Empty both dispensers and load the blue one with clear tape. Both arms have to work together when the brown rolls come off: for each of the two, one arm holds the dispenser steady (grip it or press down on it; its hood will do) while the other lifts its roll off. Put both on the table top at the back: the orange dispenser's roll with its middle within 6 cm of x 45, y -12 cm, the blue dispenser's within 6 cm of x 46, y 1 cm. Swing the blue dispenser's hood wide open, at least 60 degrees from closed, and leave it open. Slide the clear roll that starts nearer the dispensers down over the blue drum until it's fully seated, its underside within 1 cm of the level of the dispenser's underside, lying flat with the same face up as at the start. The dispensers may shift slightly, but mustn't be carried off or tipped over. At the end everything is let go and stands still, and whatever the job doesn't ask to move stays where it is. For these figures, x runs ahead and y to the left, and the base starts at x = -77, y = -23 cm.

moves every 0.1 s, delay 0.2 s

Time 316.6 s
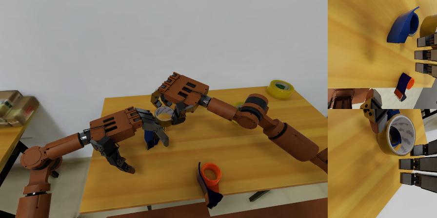C545 R509627364505600496503496400061e632616300 L477629315511593464534531589114e413638237 E492545

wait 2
R500500505500504500500 L494500504502501502500
R500500510500508500500 L488500507503502504500
R497500519500515500500 L475500516507503507500
R496501527500521500500 L465500524511504510500
R496506535500526500500 L456499530513505513500
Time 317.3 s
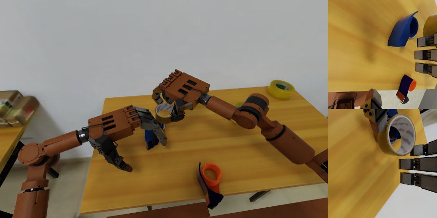C545 R509625368505600496494496400061e624620297 L473629317506594467535529589114e410637241 E492545

R494509540500529500500 L450498534515506515500
R493519542500527500500 L454498531514506514500
R493525543500524500500e424497477 L460499527512505512500
R495530537500518499500e444491487 L473499519508503508500
R496532531501514498500 L483499511504502505500
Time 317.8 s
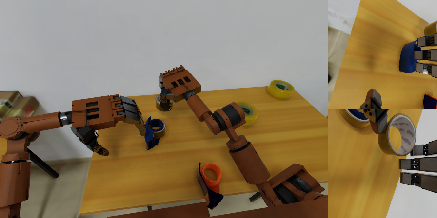C545 R507631389501600494448495415061e585632281 L450629333481598492538515591114e395632258 E492545

R497527519501508499500 L493500505502501502500
R499521509500504499500e496497504
R499514503e508501509
R502509501
R501504500501500499518
